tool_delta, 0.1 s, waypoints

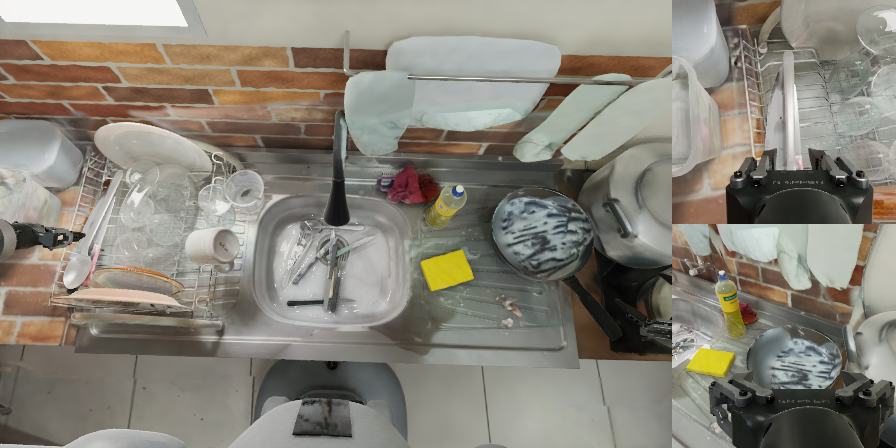R 569 763 110, -38 59 71, 88 0 47, 102. L -566 835 234, 7 95 32, 98 -1 -19, 40. Camera 1127, 0 96 29, 100 0 0

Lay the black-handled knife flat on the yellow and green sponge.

L513500472500500500501
